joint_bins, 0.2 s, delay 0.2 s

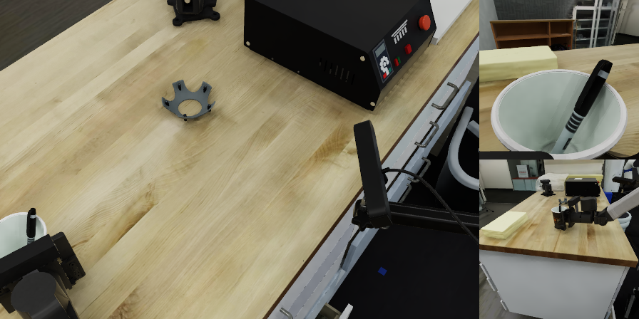R joints 10 129 86 34 7 1, 632 97 19, 98 6 -17, 6 -100 0, 74. Camera 134 4 786, 53 -32 -79, -51 -86 1

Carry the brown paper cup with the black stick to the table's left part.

128 109 104 133 128 128 254
